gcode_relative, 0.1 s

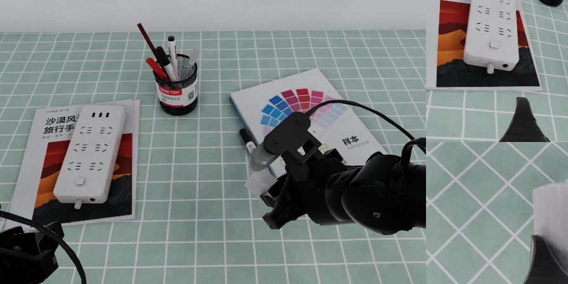R 281 -68 90, 40 36 -84, 69 -72 1, 27. L 195 243 152, 77 -20 -60, -4 -96 27, 48. Camera 11 33 553, 62 -2 -78, -3 -100 0

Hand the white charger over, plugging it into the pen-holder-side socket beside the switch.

T1 G91 G1 X3.7 Y3.1 Z2.7 A1.4 B-3.5 C1.1 S0.0
T2 G91 G1 X7.7 Y-11.0 Z5.9 A-2.3 B3.5 C0.2 S48.0
